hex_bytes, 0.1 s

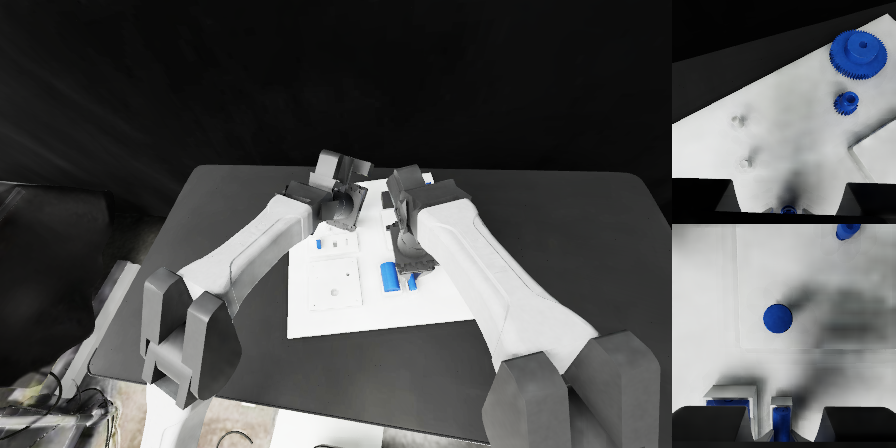R 88 565 229, -2 98 18, 100 0 7, 11. L -37 577 381, 29 79 54, 89 0 -46, 24. Camera 598, -10 83 55, 99 12 0

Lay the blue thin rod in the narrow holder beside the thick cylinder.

7F58068218007F9801FFF800800800800800800AAB
